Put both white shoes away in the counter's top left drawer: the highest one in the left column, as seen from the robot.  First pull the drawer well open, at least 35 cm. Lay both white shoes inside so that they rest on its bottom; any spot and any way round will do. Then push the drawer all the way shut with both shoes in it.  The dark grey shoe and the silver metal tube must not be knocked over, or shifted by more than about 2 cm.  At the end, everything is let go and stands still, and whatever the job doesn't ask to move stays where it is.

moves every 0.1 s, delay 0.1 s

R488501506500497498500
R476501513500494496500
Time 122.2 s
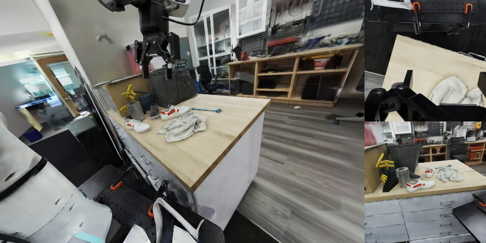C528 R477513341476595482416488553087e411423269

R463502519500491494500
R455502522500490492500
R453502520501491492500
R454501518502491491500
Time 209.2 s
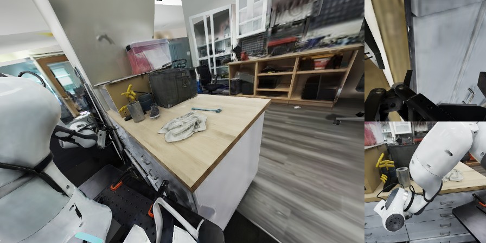C528 R330611458532548582461585466087e350500333

R494501493
R496499495
R498499498
hold
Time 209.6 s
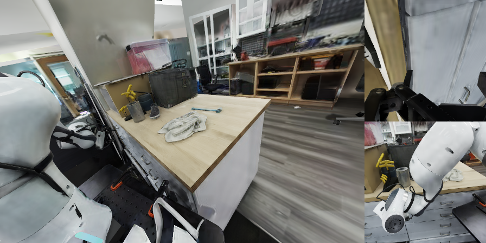C528 R328612456532549581460585464087e350499332

hold
hold
hold
hold
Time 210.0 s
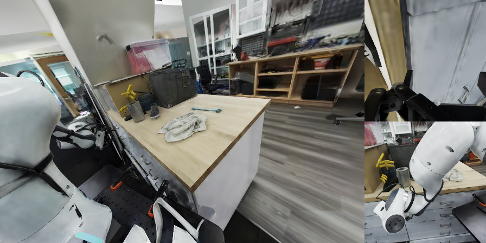C528 R328612456532549581461585464087e350499332

hold
hold
hold
hold
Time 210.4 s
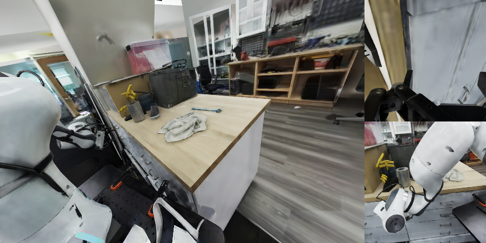C528 R328612456532549581461585464087e350499332

hold
hold
hold
hold
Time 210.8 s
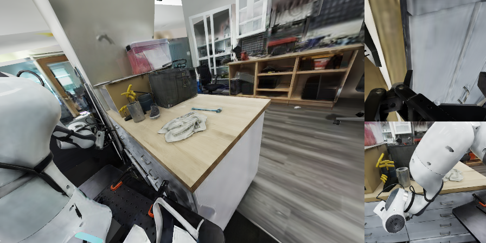C528 R328612456532549581461585464087e350499332

hold
hold
hold
hold
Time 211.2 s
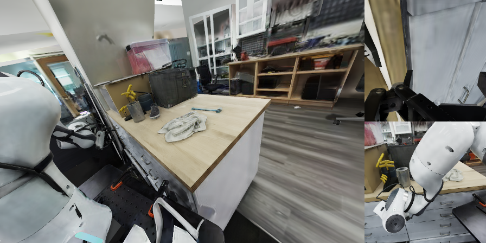C528 R328612456532549581461585464087e350499332

done
